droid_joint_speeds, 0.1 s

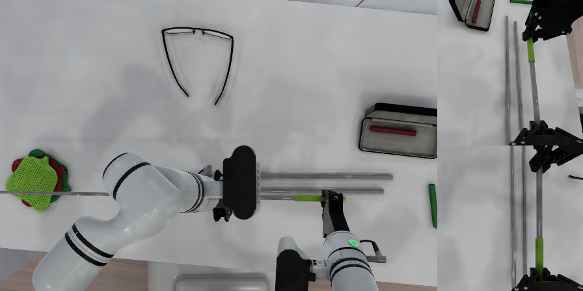R joints 28 101 -124 -116 -158 -100 149, 316 -189 107, 35 -6 -94, 94 -1 35, 12. L joints -69 -110 115 44 103 80 -129, 319 -14 105, -20 -35 -92, -98 1 21, 9. Camera 454 -5 860, -5 2 -100, 1 -100 -2

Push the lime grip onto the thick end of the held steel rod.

[0.17, -0.04, -0.15, 0.06, 0.08, 0.04, 0.26, 0.92, 0.00, 0.00, 0.00, 0.00, 0.00, 0.00, 0.00, 1.00]
